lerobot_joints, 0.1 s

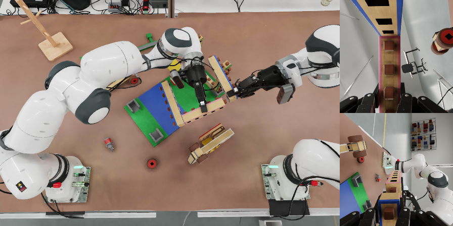R joints -14 -38 24 -158 80 82 145, 234 -203 363, -31 90 -30, -6 29 95, 32. L joints -51 53 2 -62 -74 61 -133, 187 -108 336, -99 -17 -5, 9 -27 -96, 32. Camera -87 15 1036, 35 1 -94, -1 -100 -1
{"right_j1.pos": -14.1, "right_j2.pos": -38.0, "right_j3.pos": 23.7, "right_j4.pos": -158.4, "right_j5.pos": 79.6, "right_j6.pos": 81.7, "right_j7.pos": 145.3, "right_grip.pos": 37, "left_j1.pos": -50.5, "left_j2.pos": 53.3, "left_j3.pos": 2.1, "left_j4.pos": -62.3, "left_j5.pos": -74.5, "left_j6.pos": 61.3, "left_j7.pos": -133.4, "left_grip.pos": 37}

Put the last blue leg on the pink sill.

{"right_j1.pos": -13.2, "right_j2.pos": -42.0, "right_j3.pos": 23.1, "right_j4.pos": -160.7, "right_j5.pos": 80.4, "right_j6.pos": 80.9, "right_j7.pos": 146.5, "right_grip.pos": 0, "left_j1.pos": -50.5, "left_j2.pos": 53.3, "left_j3.pos": 2.1, "left_j4.pos": -62.3, "left_j5.pos": -74.5, "left_j6.pos": 61.3, "left_j7.pos": -133.4, "left_grip.pos": 0}
